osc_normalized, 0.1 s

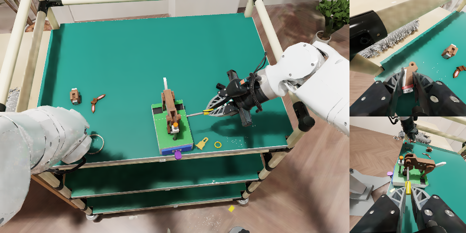R 554 -120 124, 4 72 -70, 97 12 19, 12. L 550 307 42, 42 39 -82, 74 -67 6, 21. Camera 179 6 746, 51 -5 -86, -9 -100 1

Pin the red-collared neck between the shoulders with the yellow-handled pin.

[0.000, 0.000, 0.000, 0.000, 0.000, 0.000, 1.00, -0.012, -0.069, 0.066, -0.107, 0.027, 0.047, 1.00]
